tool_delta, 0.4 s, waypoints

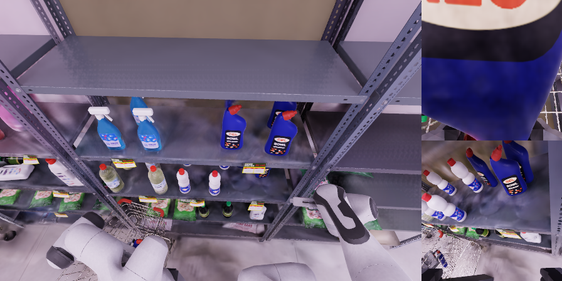R 401 880 383, -50 76 42, 86 48 17, 78. L -472 1409 336, 36 29 88, -93 2 37, 48. Camera 1149, 0 76 65, 100 0 0

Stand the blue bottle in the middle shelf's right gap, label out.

R502522493507504497501 L431492505517491505459
